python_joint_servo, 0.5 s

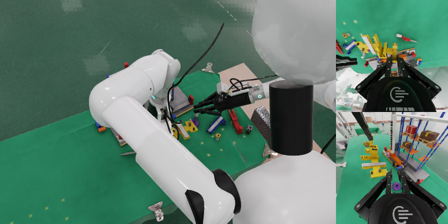R joints 70 -53 -74 29 -21 -62 -33, 492 -74 151, 40 80 -44, 90 -43 3, 19. L joints -115 72 96 -79 99 78 34, 461 127 199, 18 0 -98, 13 99 2, 16. Camera -133 351 1196, 52 -24 -82, -42 -91 0
right.servo_j([1.228, -0.933, -1.290, 0.512, -0.369, -1.084, -0.576])
right.gripper.move(0.019)
left.servo_j([-2.003, 1.261, 1.679, -1.387, 1.726, 1.357, 0.586])
left.gripper.move(0.016)

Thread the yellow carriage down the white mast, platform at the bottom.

left.servo_j([-2.232, 1.178, 1.604, -1.395, 1.607, 1.505, 0.597])
left.gripper.move(0.000)
